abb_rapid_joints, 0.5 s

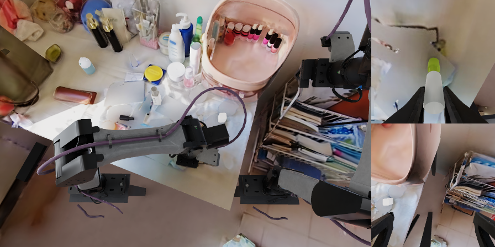R joints -14 74 91 -78 -7 -12, 279 -356 308, 50 1 -87, 1 -100 0, 90. L joints -74 107 79 -63 0 27, 96 -15 86, 0 1 -100, -98 18 0, 20. Camera -39 -5 796, 33 0 -94, 1 -100 0
T_ROB_R: MoveAbsJ [-13.6,74.4,91.4,-78.0,-6.8,-12.4], vmax, fine, tool0;
T_ROB_R: g_MoveTo 89.6;
T_ROB_L: MoveAbsJ [-73.7,106.6,79.4,-63.2,-0.2,26.6], vmax, fine, tool0;
T_ROB_L: g_MoveTo 20.5;

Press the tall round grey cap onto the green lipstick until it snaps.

T_ROB_L: MoveAbsJ [-74.1,109.1,73.9,-55.0,-0.1,26.2], vmax, fine, tool0;
T_ROB_L: g_MoveTo 0.0;
